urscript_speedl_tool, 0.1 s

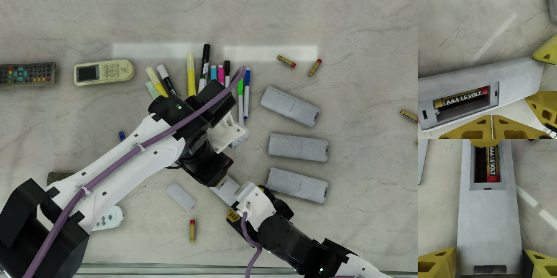R 57 833 34, -53 66 52, 70 -1 72, 44. L 0 794 85, 30 91 -29, 69 -42 -60, 0. Camera 847, -1 98 20, 100 1 0

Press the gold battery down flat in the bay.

speedl(in_tool([0.000, 0.000, 0.000, 0.00, 0.00, 0.00]), a=5) # right
rq_move(159) # right
speedl(in_tool([0.000, 0.000, 0.000, 0.00, 0.00, 0.00]), a=5) # left
rq_move(255) # left
